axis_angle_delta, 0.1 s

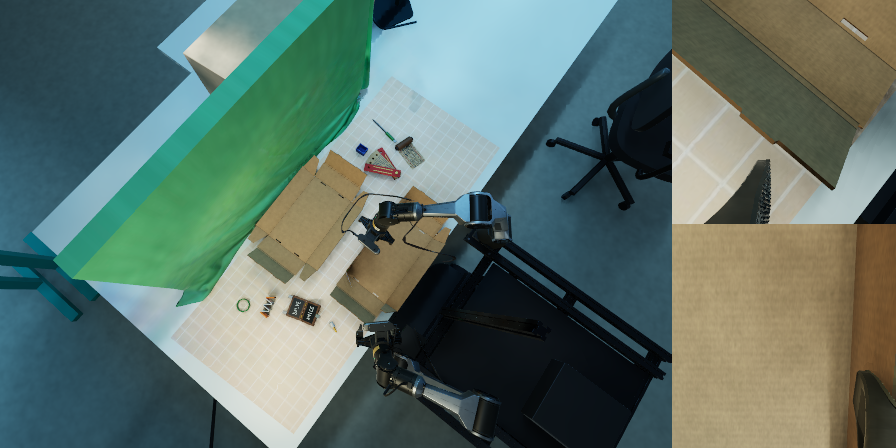R 335 -3 49, -3 21 -98, 100 2 -3, 2. L 131 243 68, 32 -34 -88, -74 -67 0, 95. Camera 319 238 1218, 13 -16 -98, -78 -63 0

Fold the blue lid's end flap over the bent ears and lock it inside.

right position: -0.6 -0.4 -0.8; rotation: -0.57 0.82 0.04 1.6; gripper: 0.0
left position: -0.4 -0.3 -0.2; rotation: -0.77 0.63 -0.07 1.5; gripper: 9.5
